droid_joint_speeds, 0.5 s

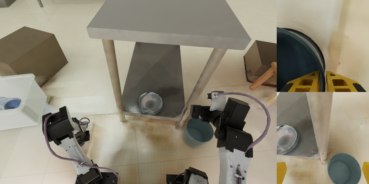R joints -19 52 64 -48 -15 -11, 272 -279 491, 82 -1 -57, -1 -100 0, 94. L joints 34 122 40 6 2 25, 264 402 70, 23 11 -97, 15 -99 -8, 6. Camera -75 19 1036, 62 2 -79, 3 -100 0

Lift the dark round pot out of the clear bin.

[0.00, 0.00, 0.00, 0.00, 0.00, 0.00, 0.00, -0.01, -0.25, -0.01, -0.26, -0.01, -0.01, 1.00]
